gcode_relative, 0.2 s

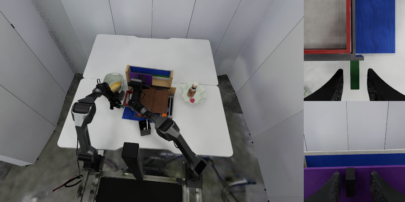R 522 73 248, 100 -6 1, -6 -100 -1, 33. L 389 222 69, -2 -33 -94, -100 5 0, 27. Camera -158 -44 1065, 52 3 -85, 9 -100 3

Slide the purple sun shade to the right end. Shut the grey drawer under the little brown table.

T1 G91 G1 X0.5 Y0.5 Z0.0 A0.0 B0.0 C0.0 S28.2
T2 G91 G1 X-0.1 Y0.4 Z0.6 A0.0 B0.0 C0.0 S24.3
